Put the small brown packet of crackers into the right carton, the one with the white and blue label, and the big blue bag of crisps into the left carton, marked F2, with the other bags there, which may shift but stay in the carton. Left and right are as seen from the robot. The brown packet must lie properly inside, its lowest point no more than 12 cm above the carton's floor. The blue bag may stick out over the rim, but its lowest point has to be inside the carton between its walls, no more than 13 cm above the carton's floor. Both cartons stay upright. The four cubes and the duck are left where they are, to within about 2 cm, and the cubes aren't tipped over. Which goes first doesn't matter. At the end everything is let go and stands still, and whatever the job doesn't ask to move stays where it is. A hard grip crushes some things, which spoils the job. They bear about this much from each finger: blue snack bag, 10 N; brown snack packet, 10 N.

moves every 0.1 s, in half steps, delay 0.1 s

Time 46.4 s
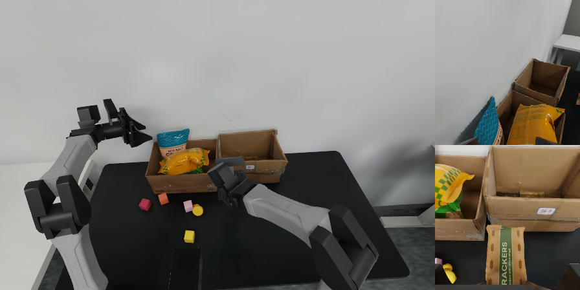C546 R507676362503567575600494501048 L427641409583522551553498415073

R537442526508494510500
R535442526508492510500
R537442530508490508500
R548440538508492508500
R552438550510492508500
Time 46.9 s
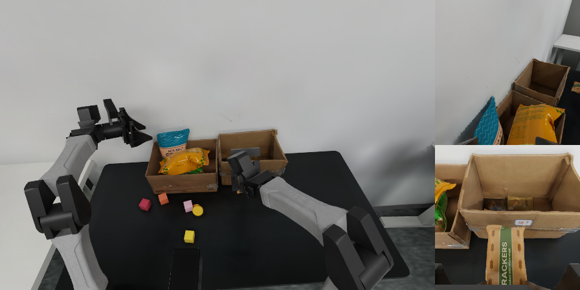C546 R520673368504567574600494500048 L427641409583522551553498415073

R545434558510492510500
R533430561512490509500
R523428575514490509500
R520444579512490507500
R515458575508490506500
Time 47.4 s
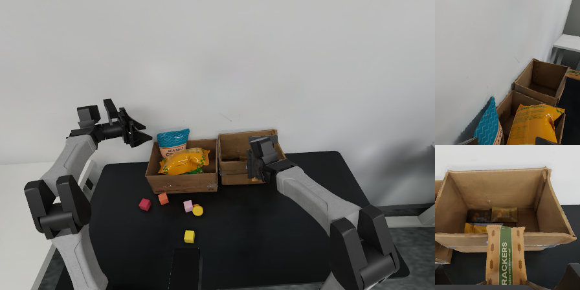C546 R532667379503566575600496499048 L427641409583522551553498415073

R512466580506492506500
R506464588508492506500
R504464588510492506500
R504468588508492506500
R502470590508492504500
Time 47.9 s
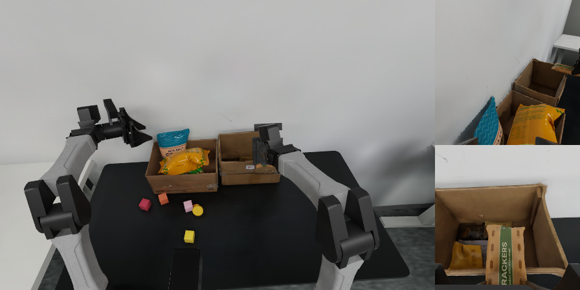C546 R538668394503566575600497499048 L427641409583522551553498415073

R500468592508494504500
R500478590506494504500
R502484592506494504500
R499484574506494506500
R496508554498496504500
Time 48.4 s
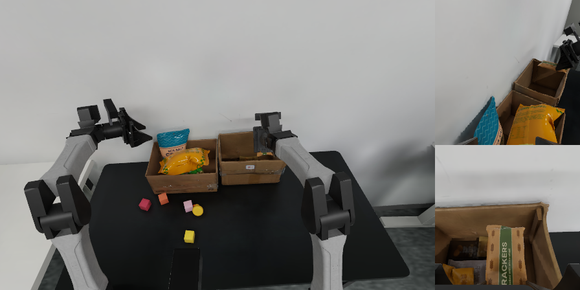C546 R541671410502567574600497500048 L427641409583522551553498415073

R492528538492496504500
R487524533494494504500
R489538523490496504500
R491542520488496505500
R491534522492498504500
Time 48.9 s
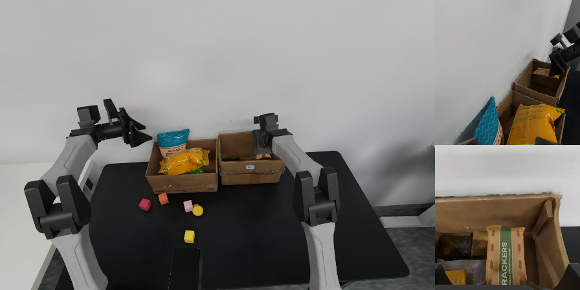C546 R541684413502576565600496501048 L427641409583522551553498415073

R489542523492498506500
R489548521490498506500
R489538521492498506500
R489538523496498506500
R489530525500498506500
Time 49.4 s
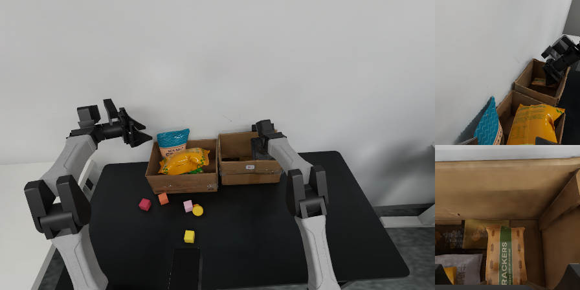C546 R542699413502584555600496502048 L427641409583522551553498415073

R489522525502498506500
R489506525506500506500
R489500527506500506500
R489496529508500506500
R489498527508500506500
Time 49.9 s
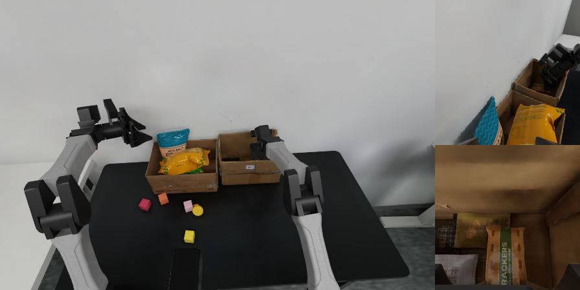C546 R541707413502585552600496502048 L427641409583522551553498415073

R489500523506500506500
R489498523506500506500
R489498523508500506500
R489498525508500506500
R491500520506500506500
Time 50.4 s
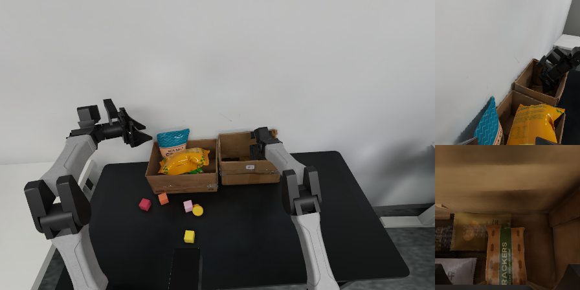C546 R541709415502585553600496502048 L427641409583522551553498415073

R491502516504500506500
R491496516504500506500
R491492516504500506500
R491488518506500506500
R491488518506500506500
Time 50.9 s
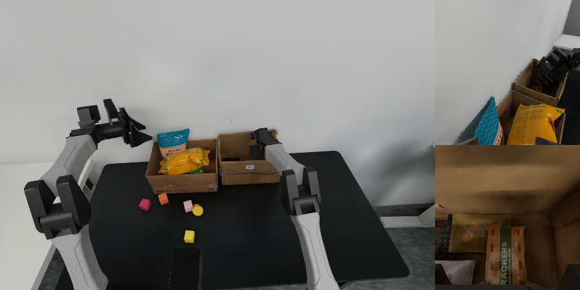C546 R541711414502585552600496502048 L427641409583522551553498415073

R489488517506500506500
R491488514506500504500
R492488510
R494490508
R496492506
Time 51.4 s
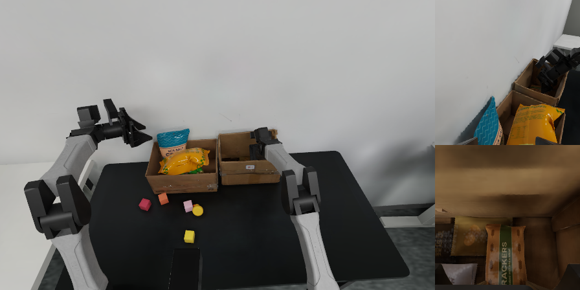C546 R541710416501584554600498502048 L427641409583522551553498415073

R496494504
hold
hold
hold
hold
R498500500500498500522
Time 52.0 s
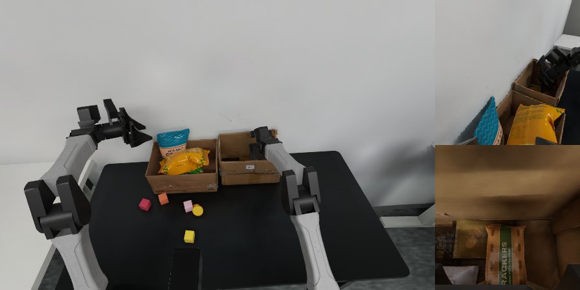C546 R540710417500584554600498502048 L427641409583522551553498415073

R498498500500498500522
R498498500500498500512
R498498498
R498472496
R500444492502498500500
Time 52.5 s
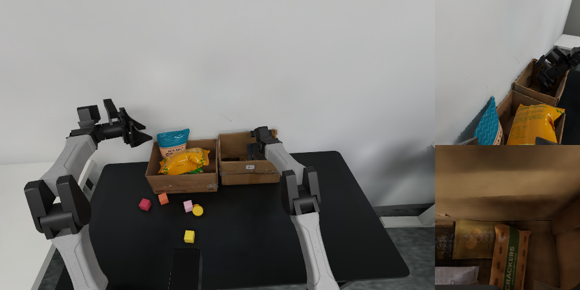C546 R540709416500584554600499502070 L427641409583522551553498415073

R500416494506500500500
R498392494510500502500
R498350500522500501500
R498356508524500503500
R500344504526500501500
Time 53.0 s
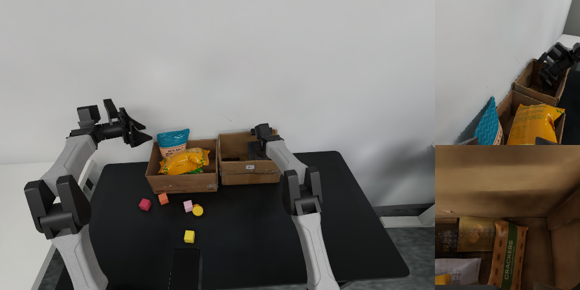C546 R541698416500583556600499502070 L427641409583522551553498415073

R500350494526500501500
R501350486526500499500
R502358458522500499500
R501366436518500497500
R501400426510500498500
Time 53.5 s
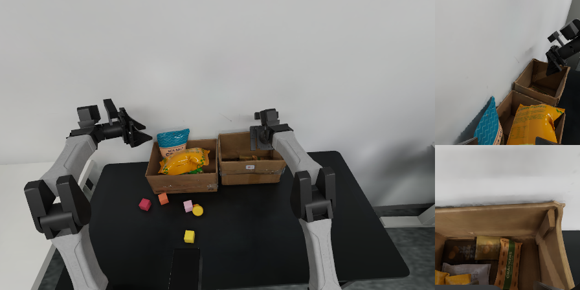C546 R541675413498574567600501502070 L427641409583522551553498415073

R499430436506500496500
R502458446
R504476452498502496500
R504478458
R504470462
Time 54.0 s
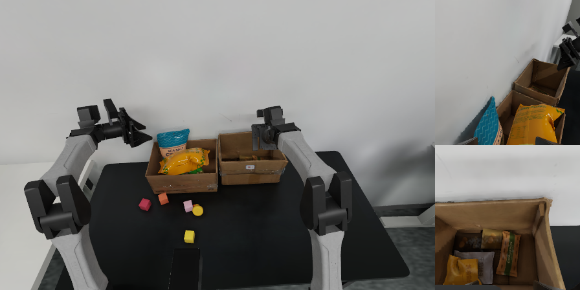C546 R540669405498574567600501503070 L427641409583522551553498415073

R502464462
R502462462
R502464462
R502468464502502498500
R503472472
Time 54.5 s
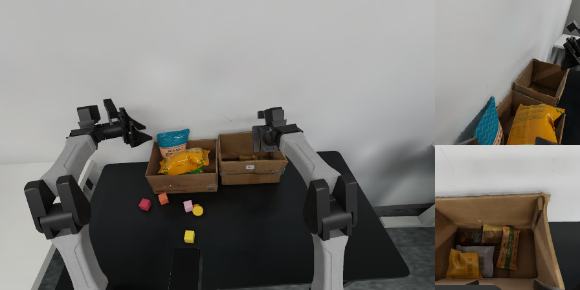C546 R541666402498574567600500503070 L427641409583522551553498415073

R501476476
R501478476
R501478476
R501478476
R501478476
R501478484
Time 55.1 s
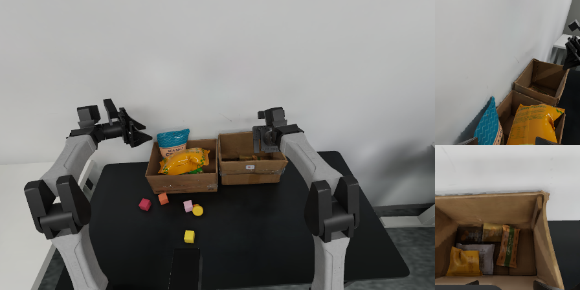C546 R540665400498574567600500503070 L427641409583522551553498415073

R504484490
R504498494
R504508496
R502510500
R500506500
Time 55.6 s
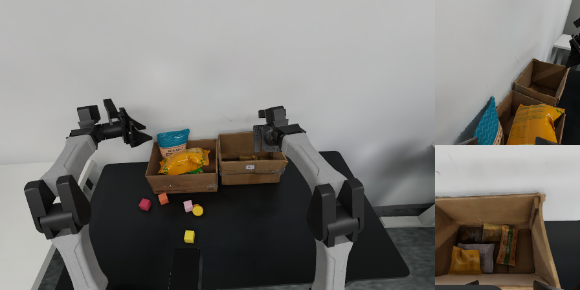C546 R541663399499573568600499502070 L427641409583522551553498415073

R500504502
R500504502
R500504502
R500504502
hold
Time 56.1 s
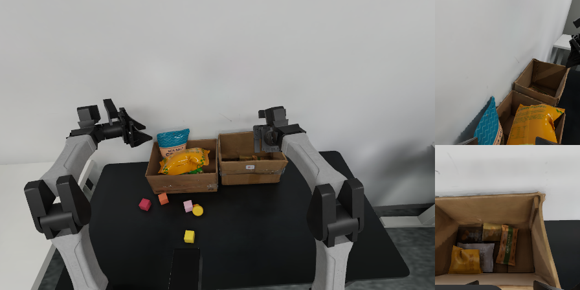C546 R541663398499573568600499502070 L427641409583522551553498415073

R500504502
hold
hold
hold
hold
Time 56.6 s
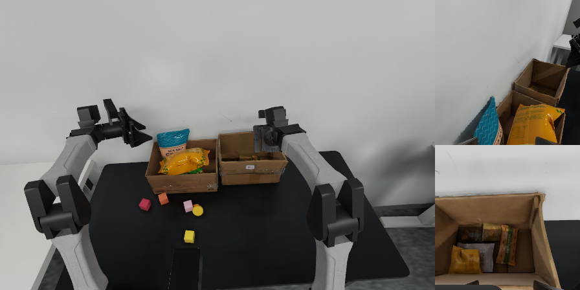C546 R541663398499573568600499502070 L427641409583522551553498415073

hold
hold
hold
hold
hold
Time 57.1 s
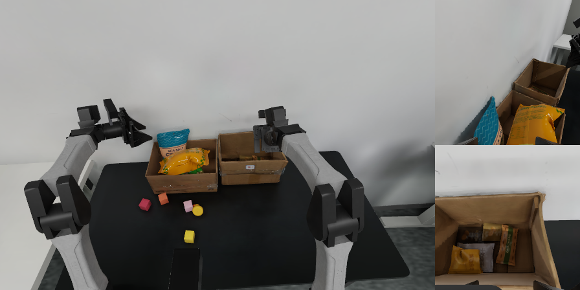C546 R541663398499573568600499502070 L427641409583522551553498415073

done
